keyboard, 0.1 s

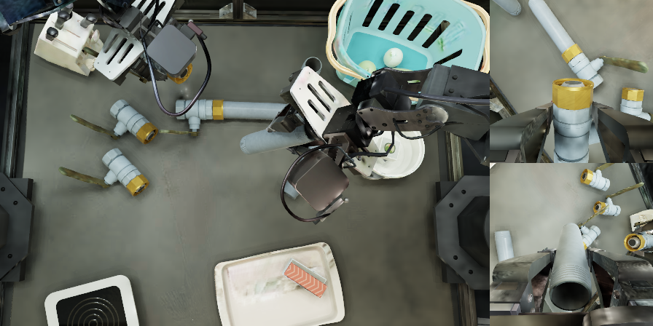R 61 516 117, -57 82 1, -68 -47 56, 33. L -109 582 250, 32 94 -11, -60 10 -80, 37. Camera 734, 2 99 15, 100 -2 0

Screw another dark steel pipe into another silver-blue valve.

R> a1 r7 w9 i1 q2 j3 x33 L> r6 s10 k1 q4 l1 x37
